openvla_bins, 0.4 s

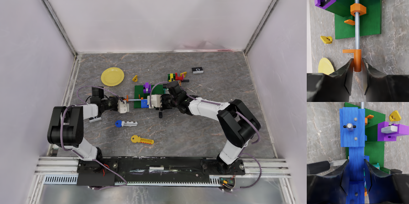R 33 1 1010, -69 2 73, -3 -100 0, 29. L -170 -7 1060, 73 -14 67, 2 98 17, 17. Camera 962, -3 -48 -88

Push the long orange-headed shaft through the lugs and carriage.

128 128 128 128 128 128 0 147 127 128 128 126 128 36
